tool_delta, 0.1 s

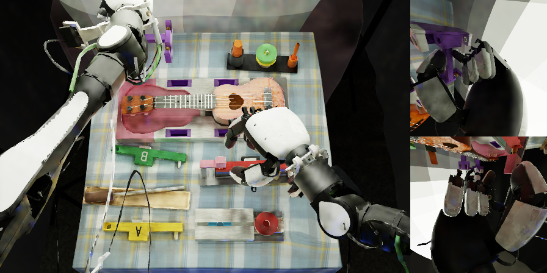R 30 764 241, -87 49 -11, 17 9 -98, 34, tips 41 104 71, 45 48 83, 26 79 3, 39 82 -12, 57 74 -22. L -184 787 508, 0 100 -1, -3 1 100, 13, tips 24 -92 78, 24 -56 82, 19 -76 14, 35 -76 4, 52 -75 -7. Camera 869, -3 94 34, 100 3 0

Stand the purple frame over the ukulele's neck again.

R500500500500500500497t500500500i500500500 L498496468495501513487
